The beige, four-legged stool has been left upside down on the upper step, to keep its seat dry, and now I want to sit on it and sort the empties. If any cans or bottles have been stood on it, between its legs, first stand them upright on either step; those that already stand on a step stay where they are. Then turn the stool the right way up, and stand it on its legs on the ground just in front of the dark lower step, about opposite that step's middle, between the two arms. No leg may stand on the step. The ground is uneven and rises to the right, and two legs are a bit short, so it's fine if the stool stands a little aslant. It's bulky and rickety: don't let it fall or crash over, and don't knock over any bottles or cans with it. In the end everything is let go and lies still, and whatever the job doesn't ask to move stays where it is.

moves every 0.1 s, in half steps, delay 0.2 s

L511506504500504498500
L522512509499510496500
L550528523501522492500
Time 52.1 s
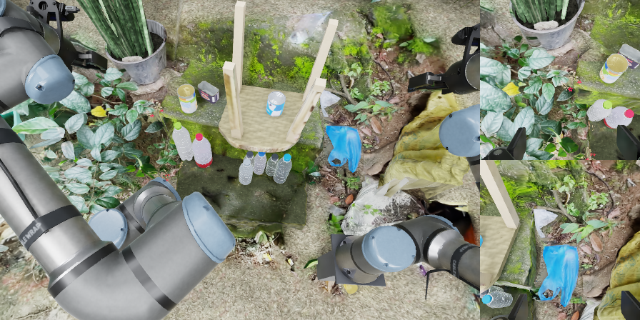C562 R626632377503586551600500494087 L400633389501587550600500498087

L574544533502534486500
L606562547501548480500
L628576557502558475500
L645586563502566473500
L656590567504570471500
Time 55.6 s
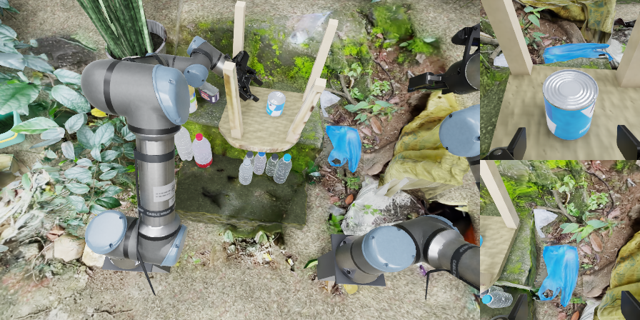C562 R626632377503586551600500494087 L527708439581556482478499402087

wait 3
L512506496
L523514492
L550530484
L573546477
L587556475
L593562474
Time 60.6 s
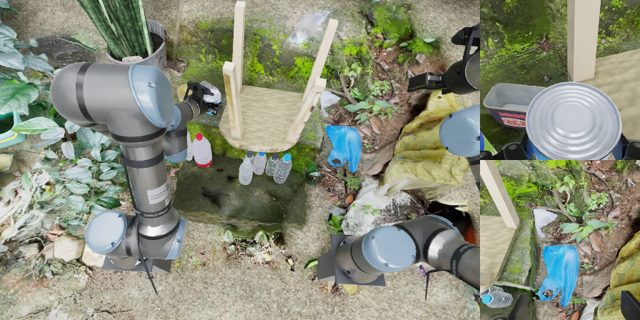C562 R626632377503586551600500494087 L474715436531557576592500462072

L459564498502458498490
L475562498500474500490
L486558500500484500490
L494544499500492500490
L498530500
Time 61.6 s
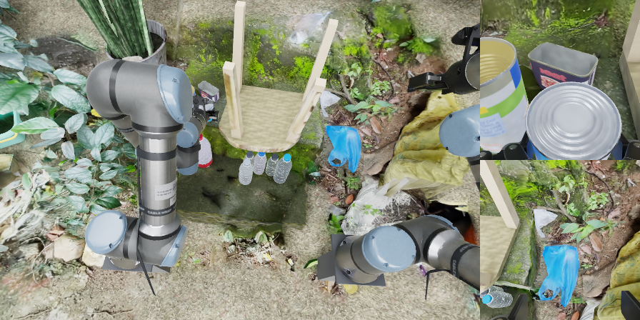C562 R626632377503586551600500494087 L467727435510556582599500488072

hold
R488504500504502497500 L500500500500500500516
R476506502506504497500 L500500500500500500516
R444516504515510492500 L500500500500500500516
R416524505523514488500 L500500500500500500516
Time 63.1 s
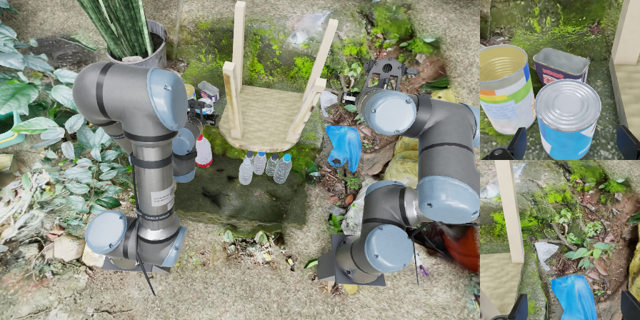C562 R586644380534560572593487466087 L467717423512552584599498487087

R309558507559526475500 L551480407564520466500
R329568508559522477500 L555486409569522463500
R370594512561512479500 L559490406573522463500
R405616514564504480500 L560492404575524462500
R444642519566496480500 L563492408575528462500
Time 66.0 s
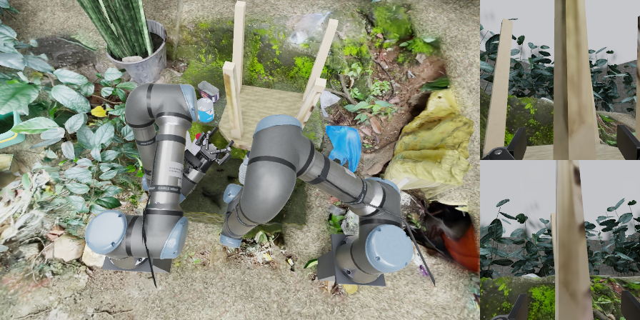C562 R554710389537451579592507461087 L492711396562459567572497431087

R535456570502502500482 L559462554500498500491
R535454574 L562460559
R532460564500500500491 L554466552
R526468553 L545472544
R518478536498500502486 L530480528500500500487
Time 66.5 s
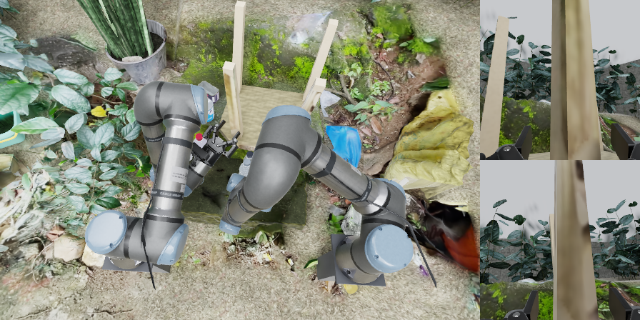C562 R558704398538450578592507460069 L499707403562459567573497431078

R512488523500500502486 L519488517500500500487
R506492511500500502480 L509492509500502500481
R503496506500500502480 L505496503500502500481
R501498504500500500482 L502498502500502500486
R500498502500500500489 L502498500500500500489
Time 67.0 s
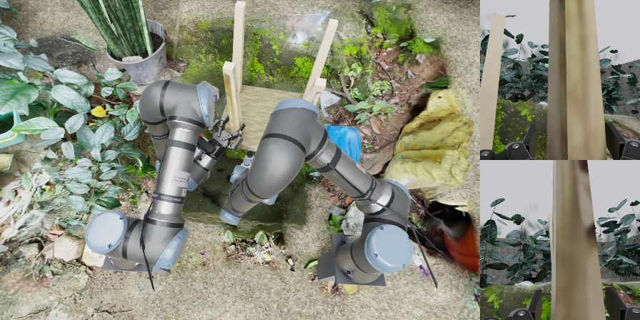C562 R560701402538451578592508461056 L503704406562459567573497431065

R500498502500500500487 L500498502500500500488
R500498500500500500489 L500500502500500500489
R500500500500500500460 L500500500500500500460
R500500500500500500460 L500500500500500500460
R500500498500500500460 L500500500500500500460
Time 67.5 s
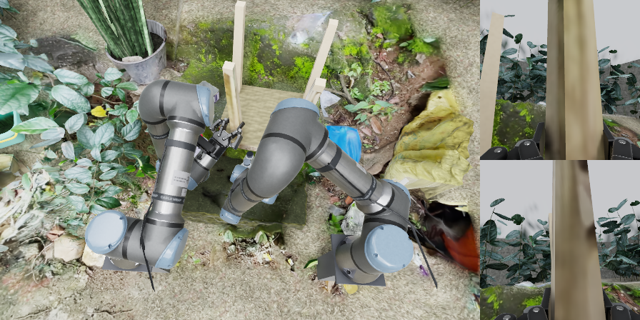C562 R560701403538451578592508461043 L503704406562459567572496431052

R500500498500500500460 L500500500500500500460
R500500498500500500460 L500500500500500500460
hold
hold
hold
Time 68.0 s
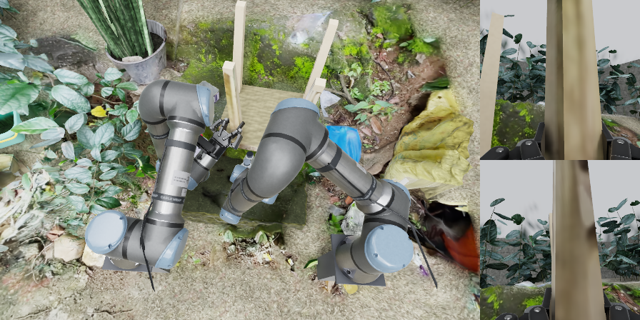C562 R560701403538451578592508460043 L503704406562459567572496431052

R500494500 L500494500
R500488500 L500488498
R500470500 L500470498
R500454498 L499456496
R502436498 L499436496
R501422496 L499424496
R501418496 L499420496
R501418496 L499420496
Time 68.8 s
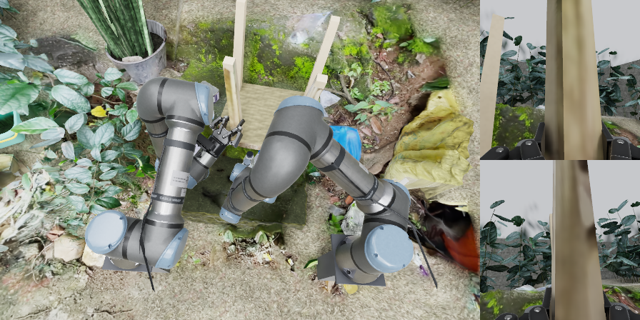C562 R560696402538451578592508461043 L503698406562459567572496431052

R501432496 L499434496
R502444498 L499446496
R502462498 L499464496
R502476500 L499478496
R502486500 L500488498
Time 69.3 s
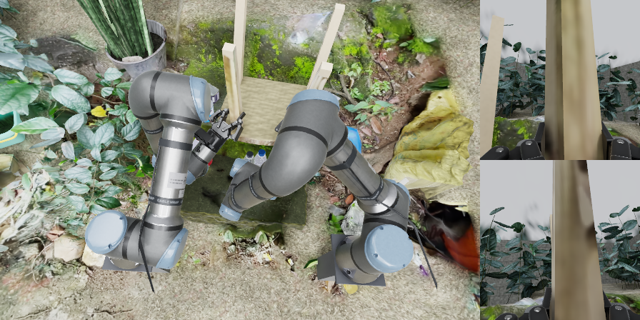C562 R560685402538451579592508461043 L503688406562459567572496431052

R502492500 L500494498
R502496500
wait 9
R503490493496502503490 L503488493498500502490
R506482489494502503490 L504478489494500503490
R513468476487504506490 L511460482487502506490
R517456467481504509490 L516444475481504509490
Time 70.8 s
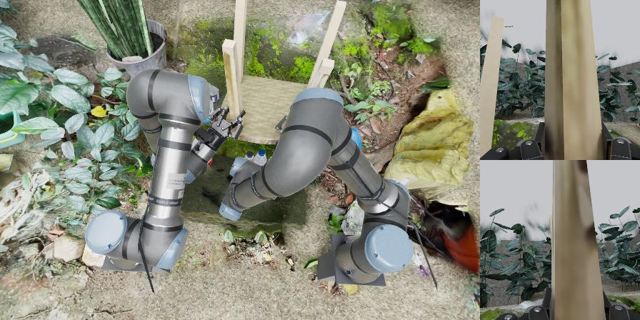C562 R560684401538452579591508460043 L503686406562460567572496431052

R522442456475506512490 L522428468475506512490
R525434450472508512490 L525418462472508512490
R528428443470508515490 L528408457470508515490
R529424439468508515490 L531402453466510515490
R531422435466508515490 L531400451466510515490
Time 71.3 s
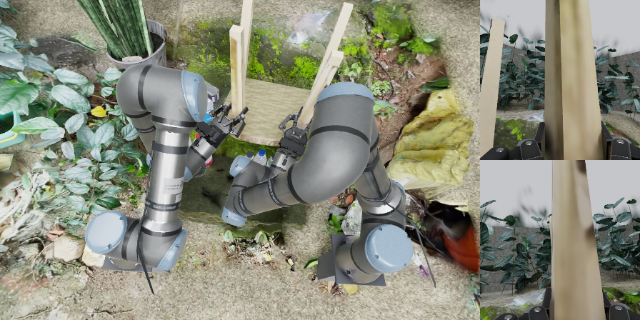C562 R563676396543463582590508456043 L506677402566471569571492430052

R530420433464508516490 L533398449464510516490
R530420433464508516490 L533400449464510516490
R530420433464510516490 L533400449464510516490
R530420433464510516490 L533402449464510516490
R530420433464510516490 L533402449466510515490
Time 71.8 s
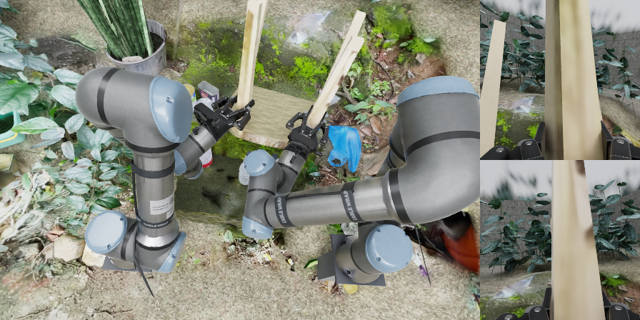C562 R567664386549482585587507451043 L511661395571489570568484429052

R528420431464508516490 L533404449466510515490
R528420431464508516490 L532402447466510515490
R528422431462508516490 L532406447466510515490
R526424431462508516490 L530406447464510516490
R522430430460506514490 L528414445462508516490
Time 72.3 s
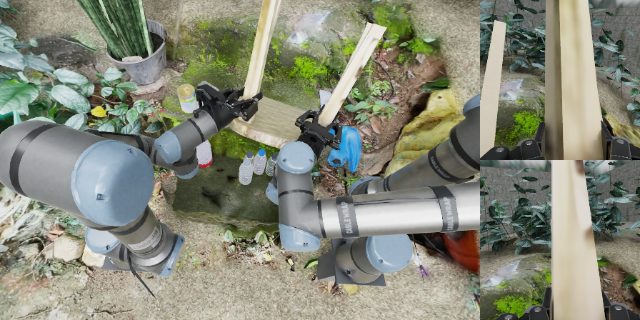C562 R571652376554501584584505446043 L516647389574508567566476429052

R520436430458506514490 L524420444460506516490
R514446429456502515490 L519432438458504516490
R510454430452500517490 L512442435454502517490
R501472429446496518490 L503460429448498518490
R495486428442494521490 L495476424444494519490
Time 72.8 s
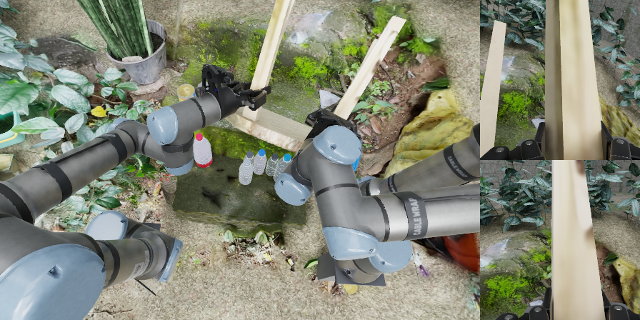C562 R574642365555524580582500443043 L520636381575528561567467433052

R487508425435488522490 L485496415437490522490
R478524422429484523490 L476512411431486523490
R472538419423480526490 L469524402425482526490
R465546416419478526490 L464530396421480526490
R462550411415476529490 L460532393417478527490
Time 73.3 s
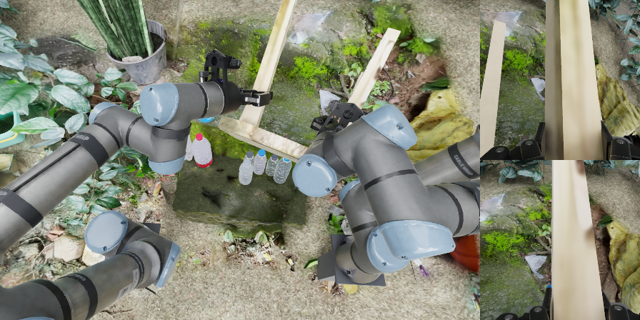C562 R572642354547554569585492449043 L518635370567554550574455449052

R460552409413476529490 L459534389415478529490
R459556405413476529490 L459536387413478529490
R457558403413476529490 L459538387413478529490
R460572397415478527490 L463556386415480527490
R463586392417480525490 L467572386417480525490
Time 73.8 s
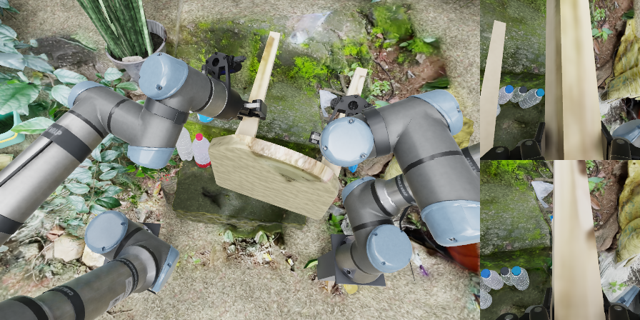C562 R567651341530586542592485464042 L512641354553581527585451479052

R468610385420484522490 L473602387420484520490
R472630379422488520490 L477626386422488518490
R477650374425490515490 L483652385425490513490
R481664371429492513490 L487674385429492511490
R483670371431494510490 L489684384430494509490
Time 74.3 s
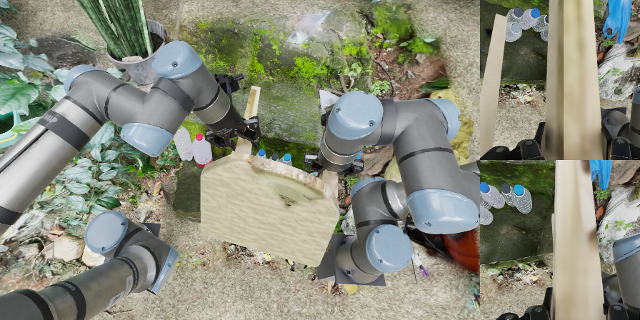C562 R562666324517599504597485479042 L507656337541591494591459506052

R484674371433494510490 L491690386432494506490
R485668375435496510490 L491686388434494506490
R486662379437496510490 L492680392438494505490
R487652387441496509490 L493670398440496505490
R488644393445496508490 L495662402444496504490
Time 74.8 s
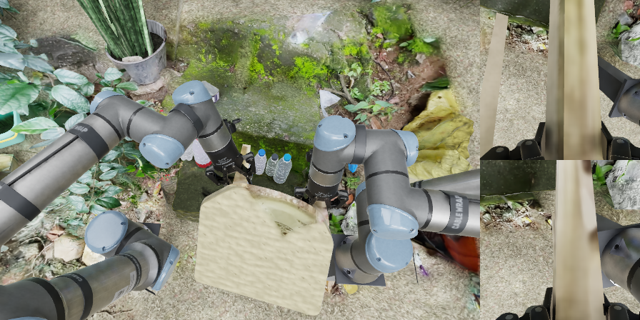C562 R560692305512595471598484488042 L505684320537586464593469522052

R489634401447496508490 L496652408448496504490
R490628404450498506490 L495644412450496504490
R489620413453498507490 L495636416452496503490
R487616417455498507490 L494632422454496503490
R484612423456500507490 L492624432456498505490
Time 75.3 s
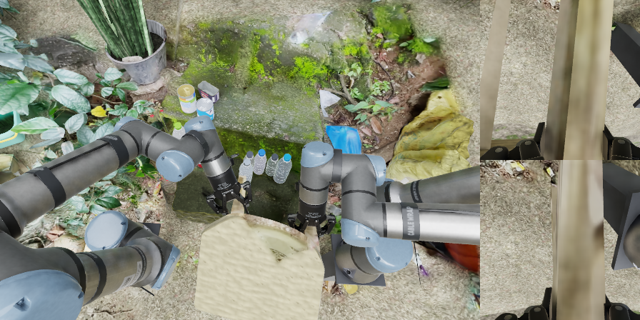C562 R558714290510583446599484494043 L504708306535574442593479530053

R479608430459502508490 L487620441458500506490
R471606440461506510490 L483616456462502506490
R466604447463508512490 L479612467465504507490
R457604456468512513490 L471608482467508509490
R450602463470514513490 L467604493469512509490
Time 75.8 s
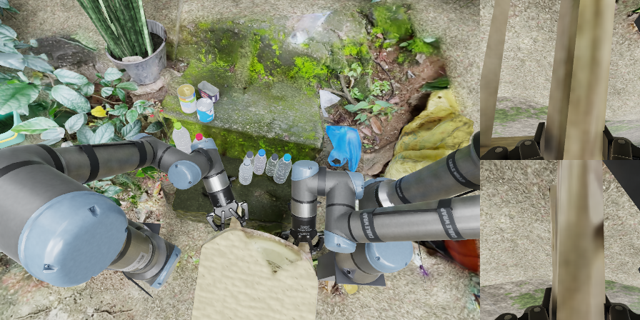C562 R555731280507570429599487496044 L501726297532561428594489533053

R439600473472516514490 L461602508473514510490
R434600480474518514490 L459600520475518510490
R433602488478520513490 L456602531479518509490
R500500500500500500490 L500500500500500500490
L500500500
